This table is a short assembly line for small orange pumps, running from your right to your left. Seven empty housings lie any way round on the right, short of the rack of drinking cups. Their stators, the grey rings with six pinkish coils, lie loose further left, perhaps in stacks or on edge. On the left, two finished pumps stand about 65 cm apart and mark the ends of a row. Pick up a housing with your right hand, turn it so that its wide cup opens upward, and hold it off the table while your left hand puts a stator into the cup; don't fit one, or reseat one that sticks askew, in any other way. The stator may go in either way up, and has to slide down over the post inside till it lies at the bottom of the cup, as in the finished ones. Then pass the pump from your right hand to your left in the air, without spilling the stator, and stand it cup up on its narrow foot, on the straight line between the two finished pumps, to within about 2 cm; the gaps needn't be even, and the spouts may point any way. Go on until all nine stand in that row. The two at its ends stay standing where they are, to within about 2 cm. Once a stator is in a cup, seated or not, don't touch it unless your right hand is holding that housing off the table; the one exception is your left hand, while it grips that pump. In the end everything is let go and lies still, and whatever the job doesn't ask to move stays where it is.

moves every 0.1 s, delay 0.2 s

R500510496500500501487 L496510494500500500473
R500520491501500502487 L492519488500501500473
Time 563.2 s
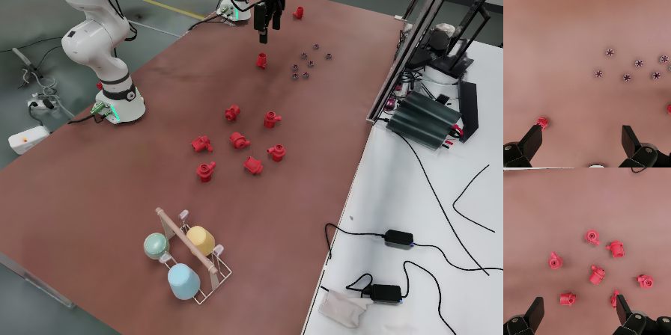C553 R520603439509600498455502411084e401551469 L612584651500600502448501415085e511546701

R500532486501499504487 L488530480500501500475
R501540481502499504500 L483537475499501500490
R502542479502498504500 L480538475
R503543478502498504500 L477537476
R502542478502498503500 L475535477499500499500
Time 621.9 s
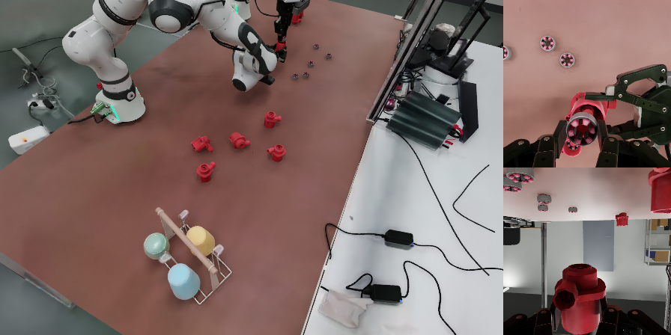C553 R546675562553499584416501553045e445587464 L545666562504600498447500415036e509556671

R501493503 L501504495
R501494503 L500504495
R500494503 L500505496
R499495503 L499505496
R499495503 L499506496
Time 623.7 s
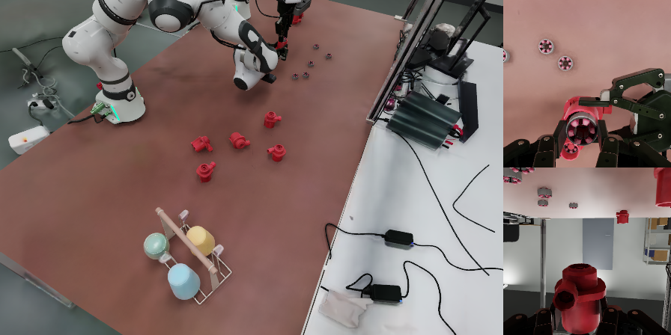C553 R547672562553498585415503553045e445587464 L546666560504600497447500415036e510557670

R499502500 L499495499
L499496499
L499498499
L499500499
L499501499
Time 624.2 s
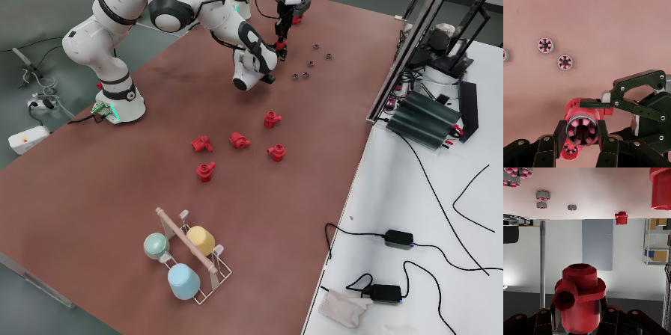C553 R546673562553499585415502553045e445587464 L545667560504600498447500415036e510558670

L500502499
R502498500 L500502499
R502497501 L500503500
R502497501 L500503500
R502497501 L500503500
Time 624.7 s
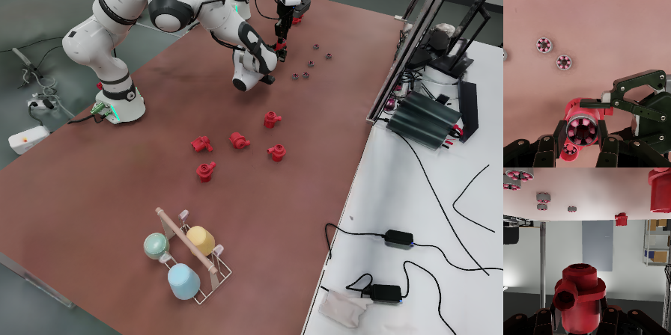C553 R546674562553499585415502553045e445587465 L545668560504600498447500415036e510558669

R502497501 L500503500
R502497501 L500503500
R502497501 L500503501
R501497502 L500503501
R501497502 L500503501
R501497502 L499503501
R501497501 L499503501
R501497501 L499503501500500501530
R501497501 L499503501500500501530
R501497501 L499503501500500501530
R501498501 L499503501501500501523
L501503503501500501511
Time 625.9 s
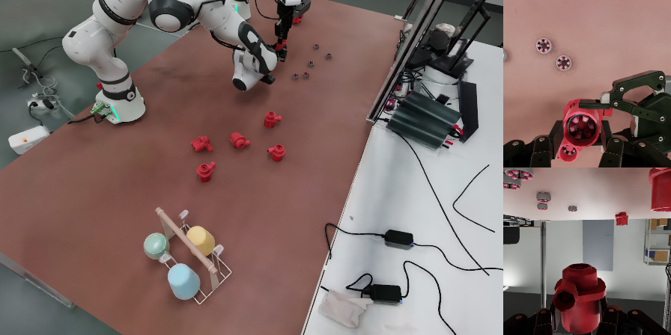C553 R546674562553499585415502553045e445587465 L545668560504600497447500415049e511558669

R500503496 L502503503
R500503496 L502503503
R500503496 L502503503
R500503496 L502503503
R500503496 L502502503
R500502497 L501502503
R500502498 L501501502
L501503503
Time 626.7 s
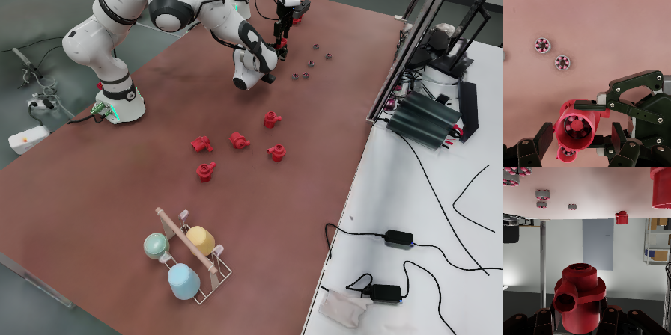C553 R547673563553499585415502553045e445587465 L545669560504600497447500415066e511558669

L500505504
L500508504501500502500
L500508504
L500510505
L500511505
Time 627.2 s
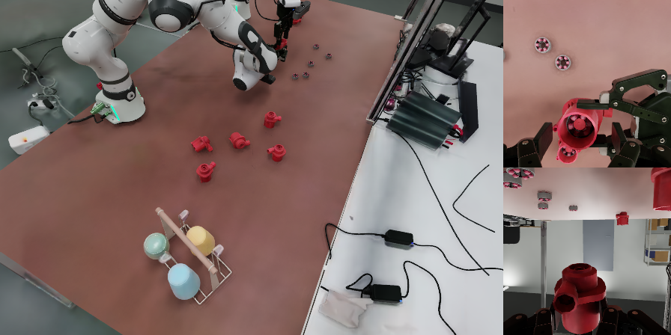C553 R547674562553499585415502553045e445587465 L545670560504600498447500415066e511559668

R499498501 L500510505
R498504501 L499503502
R498506500 L499495500
R498508500 L499490500
R498508500 L499488500
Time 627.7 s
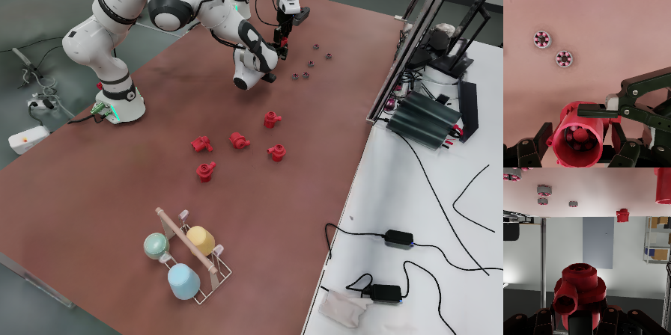C553 R547671562553497585415503553045e445586465 L545676561502600500448501415066e512560667

R498508500 L499488500
R498507500 L499488501
R500505500 L499489502
R501503500 L498491503
R501502500 L497494504500501501460
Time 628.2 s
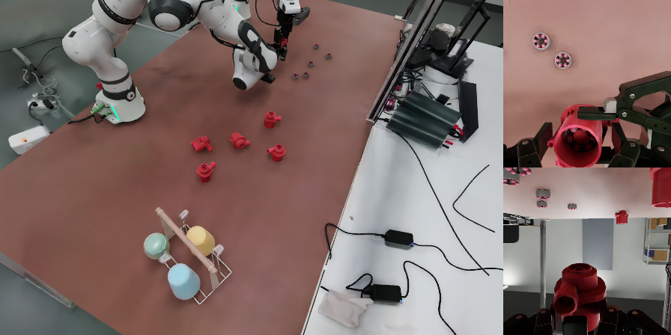C553 R546673562553499585415502553045e445586465 L546675560503600499448500415066e512560667

L497499505500501501460
L496501505501501501460
R502499501 L495502501500501501460
R503499500 L495502501501501501460
R503499500 L495502501500501501460
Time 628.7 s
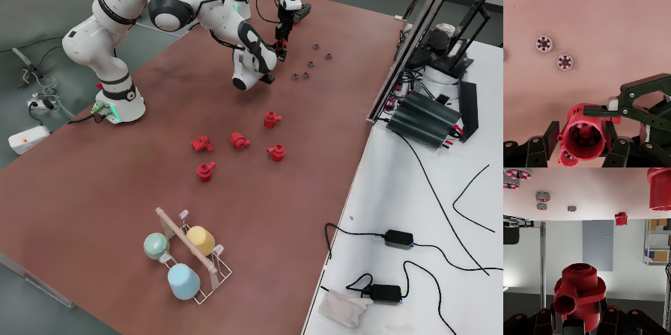C553 R546674562553499585415502553045e445586465 L546672561503600498448500415052e512559668

R503499500 L495502501
R503499500 L495502501
R503498500 L496501501
R503498500 L496501500
R504497499 L496501500
R504497499 L496501500
R504497499 L496501500
R504498499 L496501500
R504498499 L496501500
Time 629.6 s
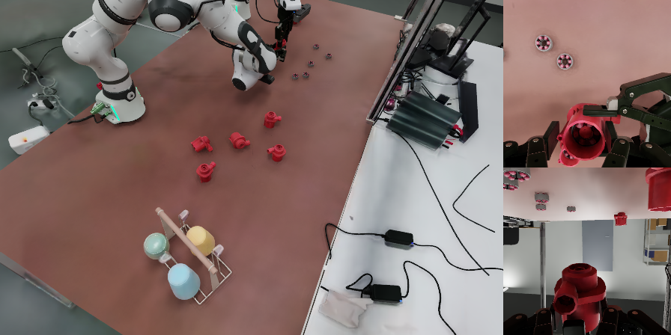C553 R546674563553499585415501553045e445586465 L546673561503600498447500415052e512559668

R504498499 L496501500
R504498499 L496501500
R504498499 L496501500
R504498499500500499527 L496501500
R504498499500500499527 L496501500
R504498499500500499527 L496501500
R503498499500500499521 L498500500
R500500500500500500509 L502499500
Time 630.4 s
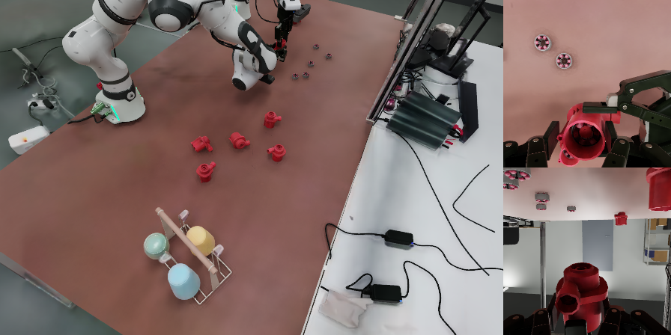C553 R546674562553499585415502553056e445587465 L545673561502600498446499416052e512559668

R498502500 L506498500
R498502500 L506498500
R498502500 L506498500
R498502500 L505498500
R498502500 L505498500
R498502500 L504498500
R498502501 L503498499
R491502491 L502499499
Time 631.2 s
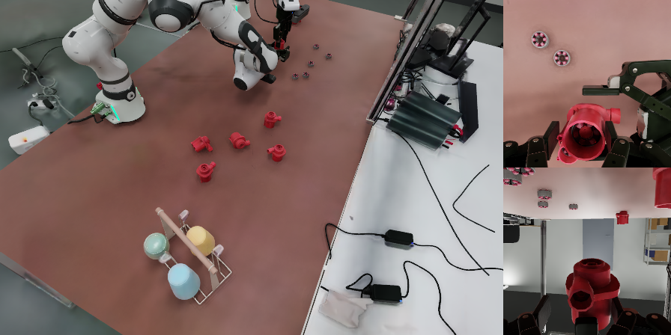C553 R547673562553498585415502553072e445587464 L544673561502600498446499416052e512559668

R485501481
R477501468497498501500 L505500506
R470499460494496501500 L509500513
R468496459492495501500 L511500517
R466494457488494502500 L513501529501500499490
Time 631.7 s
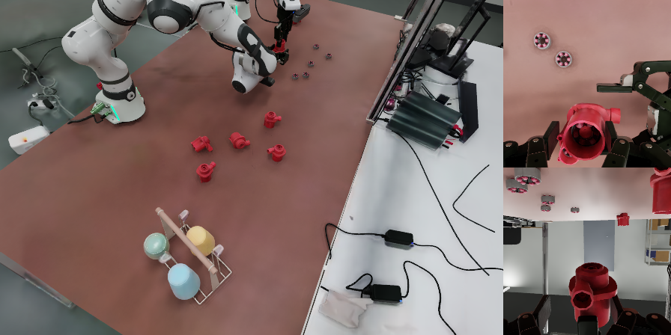C553 R546675558553499585416502553072e444586462 L545673562502600498447499415052e512558669

R465492459484492502500 L514502538
R465492462483491502500 L513504542500502498490
R467494461481492503500 L513505546500503497490
R468496461481492503500 L512505548500504495490
R469497460480492503500 L511506550501504494490
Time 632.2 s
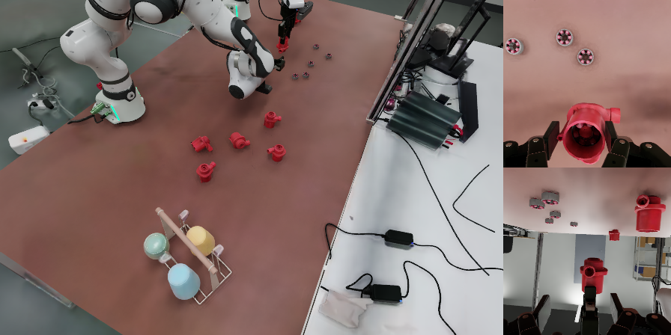C553 R538676542547511587412508547072e438578458 L551674573503600501450502414052e511555674

R474497470485494503500 L508504538500504494490
R475497469485495502500 L510504539501505493490
R474499468484494502500 L512504540501505493490
R472501463482493502500 L514505545502505492490
R477498470486495502500 L512504536501505493490
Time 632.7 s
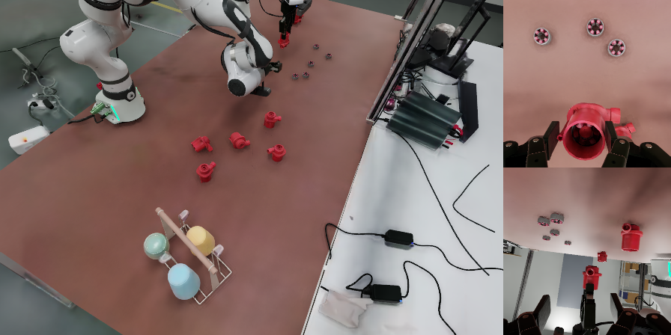C553 R532677530540528587408515537072e430569460 L553676588506600503451506413052e507551682

R477496468485496502500 L512503538501505493490
R475497467484495502500 L512503539501505493490
R473498462482494502500 L514504544502504492490
R477496469486496501500 L512502535501504493490
R477495468486496501500 L512502537502504493490
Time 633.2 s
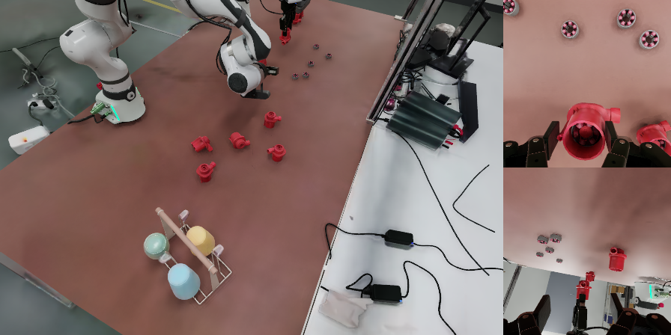C553 R527679518532543584406520526072e424565461 L556679603512599506450511414052e504548689

R475496467485495501500 L512502538502503492490
R474498462483494501500 L513503543502503492490
R478496469486496501500 L511501533501503493490
R478495468485497500500 L511501535502502494490
R476496467484496500500 L512500537502502493490
